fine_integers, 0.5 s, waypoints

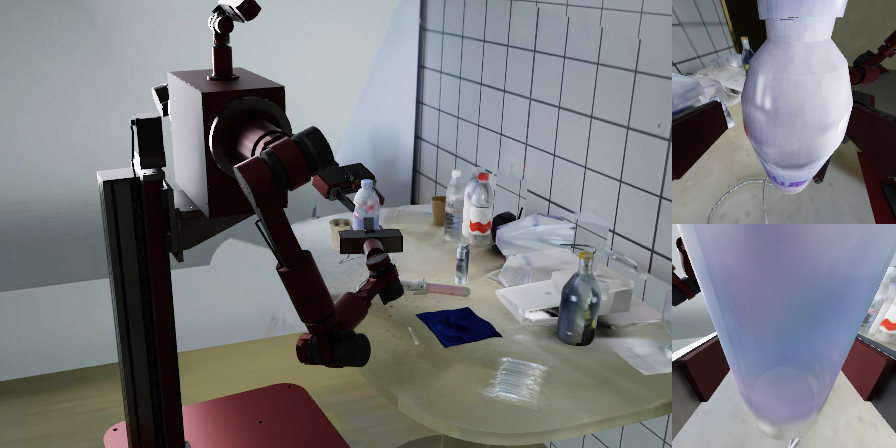R 425 57 148, 36 93 -10, 93 -36 1, 72. L 431 70 223, 18 -92 -34, -98 -19 0, 92. Base. Head 0 49. Camera -444 -1631 860, 39 85 -34, 91 -42 0
42466,5683,14811,-15594,-10802,-14209,7156,43138,7004,22285,16249,-13472,11392,9200,0,0,0,1,8483

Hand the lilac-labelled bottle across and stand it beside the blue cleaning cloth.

40448,-5392,14707,-16379,-10108,-15014,3146,45734,15277,21345,17406,-12544,12131,9200,2,1,21,0,8468
